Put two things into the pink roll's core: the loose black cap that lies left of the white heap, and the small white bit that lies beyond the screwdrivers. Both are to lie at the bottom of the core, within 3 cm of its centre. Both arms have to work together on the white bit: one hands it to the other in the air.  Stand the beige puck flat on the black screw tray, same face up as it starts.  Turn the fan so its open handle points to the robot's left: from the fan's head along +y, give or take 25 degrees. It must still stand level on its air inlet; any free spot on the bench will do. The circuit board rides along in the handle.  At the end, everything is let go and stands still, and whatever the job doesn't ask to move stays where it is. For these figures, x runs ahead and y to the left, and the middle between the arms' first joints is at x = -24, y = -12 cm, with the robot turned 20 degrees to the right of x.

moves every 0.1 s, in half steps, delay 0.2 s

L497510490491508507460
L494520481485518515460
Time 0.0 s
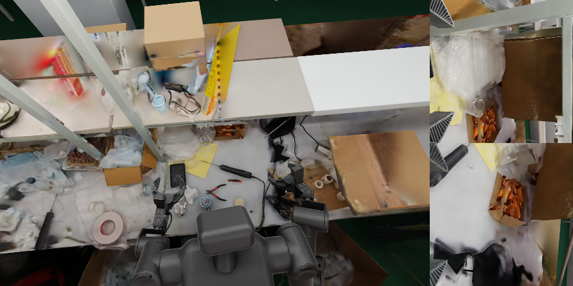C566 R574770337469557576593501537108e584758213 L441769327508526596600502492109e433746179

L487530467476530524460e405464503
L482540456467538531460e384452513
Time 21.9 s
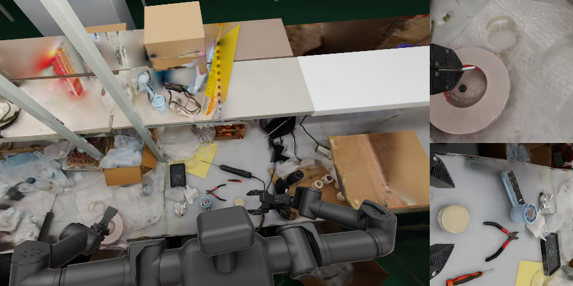C566 R537806297430571506509500600077e634703253 L349805267463590522583543464003e377666225

R466558503 L502550498
R464546503 L502542498
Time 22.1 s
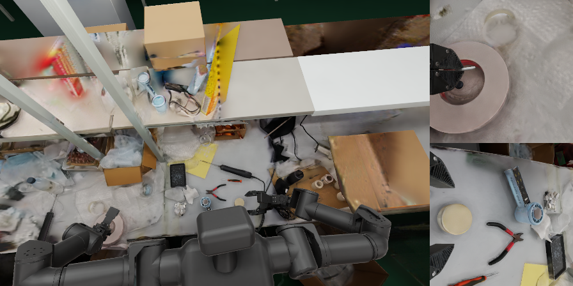C566 R535812297430572506508500600077e632711250 L349809267463590522583543464003e376670225

R472530503 L502530500
R480520500 L502522500
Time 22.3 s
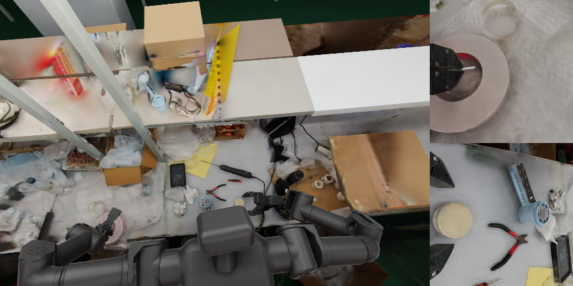C566 R531819297430571506509500600077e629721247 L349815267463590522583543464003e375676226

R492510501 L502510500
R496504500 L500504500
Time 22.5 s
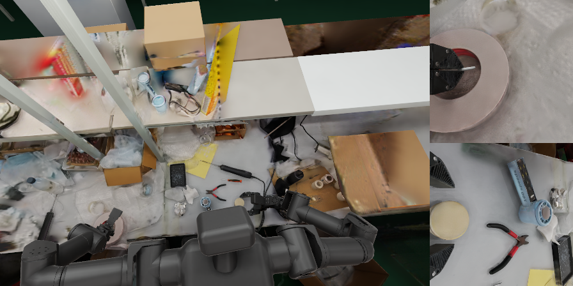C566 R529821298430571506509500600077e628724246 L349817267463590522583543464003e374678226

hold
hold
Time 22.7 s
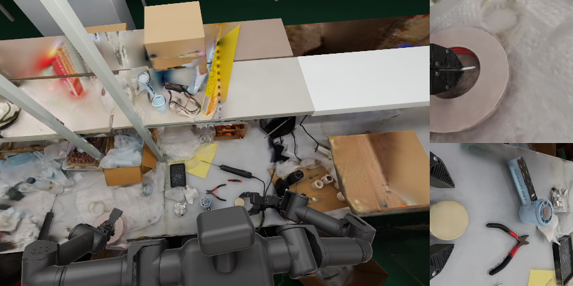C566 R529821298430571506509500600077e627725246 L349817267463590522583543464003e374678226

R498502498
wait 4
R500500498500500500466 L502500500500500500514
R500500500500500500466 L502500500500500500512
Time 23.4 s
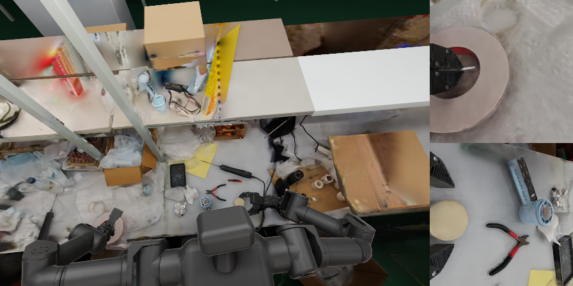C566 R528821297430571506509501600077e627725246 L349818267463590522583543464003e374678226

R500500500500500500473 L502500500500500500509
R500500498500500500490
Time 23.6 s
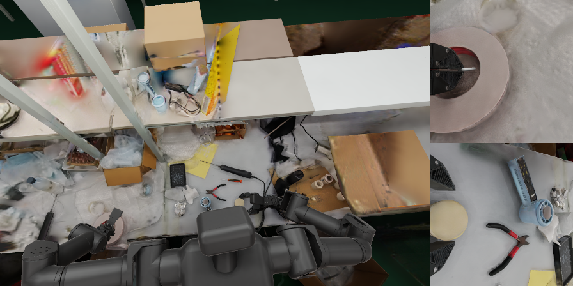C566 R528821297430571506509501600054e627725246 L349818267463590522583543464011e374678226

R500500500500500500490
R500500500500500500490
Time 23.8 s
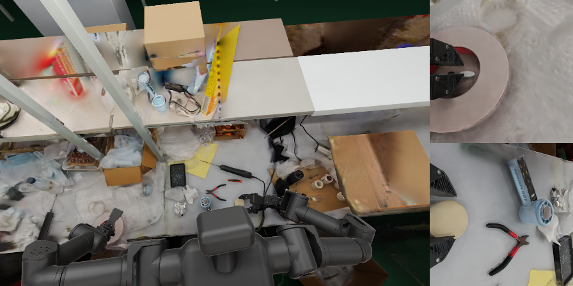C566 R528821297430571506509501600054e627725246 L349818267463590522583543464013e374678226

hold
R500472500
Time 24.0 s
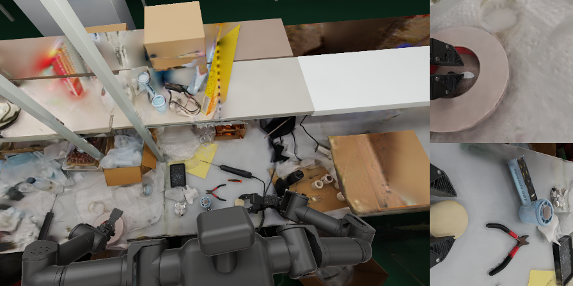C566 R528821297430571506509501600054e627725246 L349818267463590522583543464013e374678226

R500442500
R489398507 L500486500
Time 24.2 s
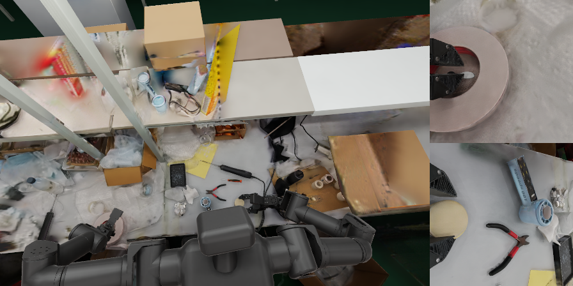C566 R528821297430571506509501600054e628724247 L349818267463590522583543464013e374678226

R483372508 L500472500
R437392528 L496446502
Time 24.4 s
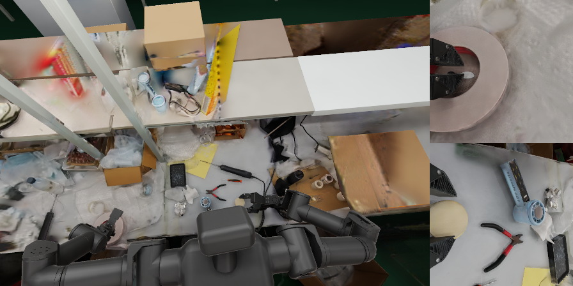C566 R528814297430571506510502599054e630719248 L350817267463590522583542464013e374678226

R401428547504500500490 L498432504
R363452563505504507490 L496424504497502490500
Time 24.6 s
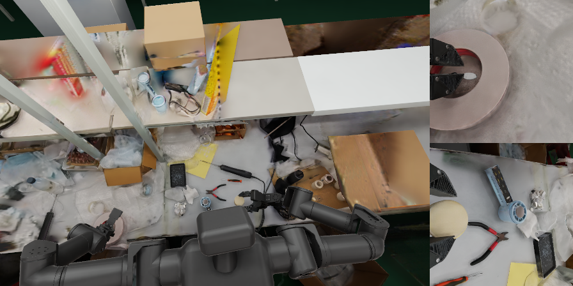C566 R525801299432573505509502600054e630716251 L350813266464591522583542464013e375673226

R357472569505502507490e391658548 L500426502496502480500
R353482564501502506490e371634566 L489430505498500484500
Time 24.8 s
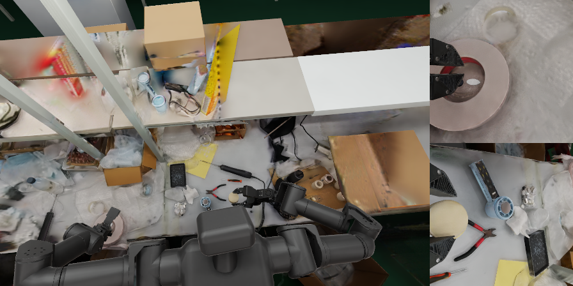C566 R516798303432573506511502599054e626724253 L350807266466591521584540463013e377668225

R355486562 L494442503497500486500
R357488563502502502490 L496460502497500490500
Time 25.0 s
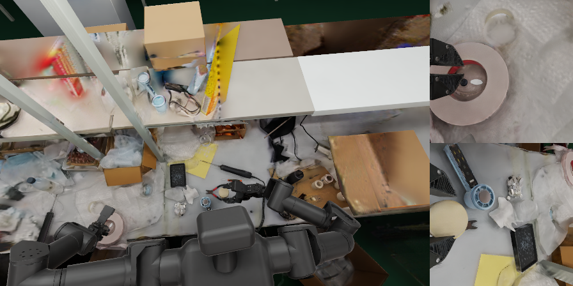C566 R499797311431572508513501599054e612741259 L350799266474595519587532462013e380659225

R361490563502504502490 L491468505501500494500
R360488561 L494484503
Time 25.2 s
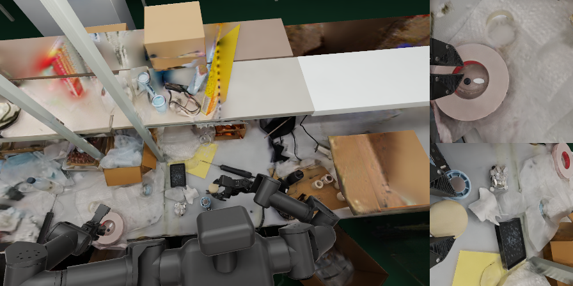C566 R486797317431572509514501599054e599749267 L350795266478596518588527462013e382656224

R364492559502502502490 L492492501
R366500561502504500490 L496496500
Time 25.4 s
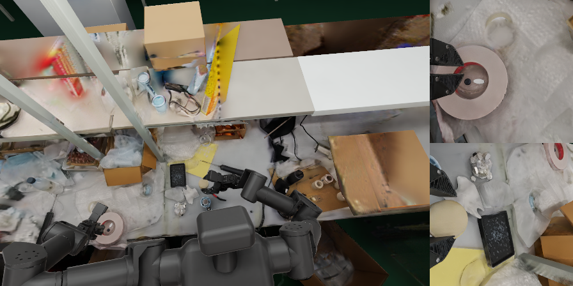C566 R476796321430571510515501599054e589753273 L350794267480596518589526462013e383654224

R368508560 L496496500
R389538548 L496496500
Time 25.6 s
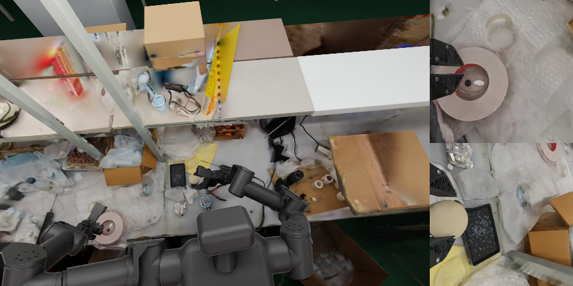C566 R459797329431571512517500599054e573754280 L350793267480596518589526462013e383654224

R412566540 L498498500
R448582523
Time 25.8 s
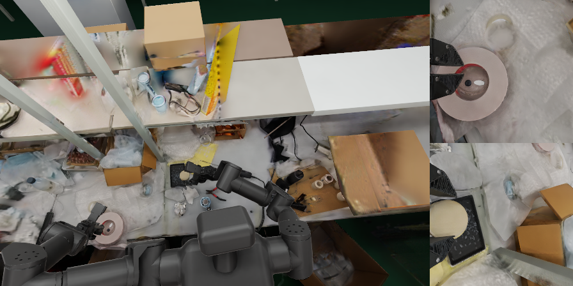C566 R450798333430571512517500599054e564753283 L350793267480596519589526462013e383654224

R467576513
R483556508
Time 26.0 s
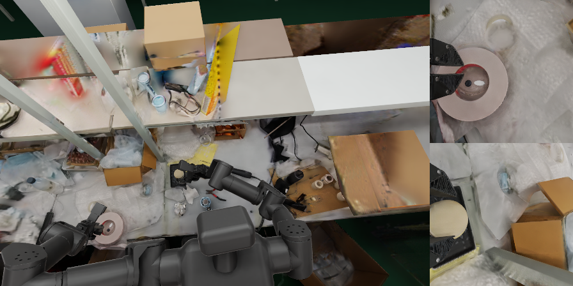C566 R441807337430571512517500599054e555753284 L350793267480596519589526462013e383654224

R489540507
R492520503e496488516
